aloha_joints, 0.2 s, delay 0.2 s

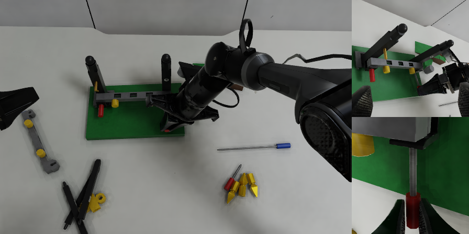R joints 29 128 -83 38 48 -3, 336 6 46, -12 49 -87, 6 -87 -49, 10. L joints 29 63 -25 -81 58 66, 275 238 250, 71 -55 -44, -15 -73 67, 69. Camera 11 -14 700, 47 0 -89, 1 -100 0
[0.501, 1.091, -0.437, -1.406, 1.015, 1.148, 0.69, 0.505, 2.230, -1.452, 0.660, 0.833, -0.047, 0.10]

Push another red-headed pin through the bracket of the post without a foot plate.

[0.501, 1.091, -0.437, -1.406, 1.015, 1.148, 0.69, 0.528, 2.136, -1.291, 0.726, 0.669, -0.086, 0.00]
